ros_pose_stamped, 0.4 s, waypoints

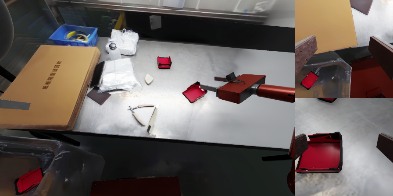R 622 -369 87, 68 39 -62, 49 -87 -1, 94. L 455 329 203, 34 -26 -91, -24 -95 18, 70. Camera 281 -31 512, 52 -6 -85, -5 -100 5
right_pose: {position: {x: 0.6220, y: -0.3686, z: 0.0871}, orientation: {x: -0.872, y: -0.224, z: -0.421, w: 0.113}}
right_gripper: {position: 0.0939}
left_pose: {position: {x: 0.4554, y: 0.3291, z: 0.2027}, orientation: {x: 0.971, y: -0.101, z: 0.184, w: 0.114}}
left_gripper: {position: 0.0704}

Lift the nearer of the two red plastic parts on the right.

right_pose: {position: {x: 0.6253, y: -0.3650, z: 0.0728}, orientation: {x: -0.871, y: -0.223, z: -0.422, w: 0.113}}
right_gripper: {position: 0.0374}
left_gripper: {position: 0.0693}
